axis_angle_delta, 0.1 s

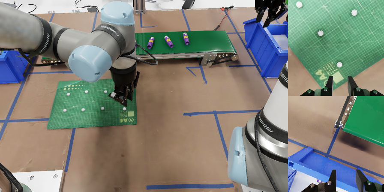R 588 -459 183, 0 0 -100, 92 39 0, 33. L 333 58 63, 0 0 -100, 83 -57 0, 26. Camera -131 18 631, 65 -2 -76, -5 -100 -1

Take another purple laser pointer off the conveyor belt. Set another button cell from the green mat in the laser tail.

right position: 3.5 11.0 -1.4; rotation: 0.00 0.00 1.00 24.9; gripper: 3.2
left position: 0.0 0.0 0.0; gripper: 2.6
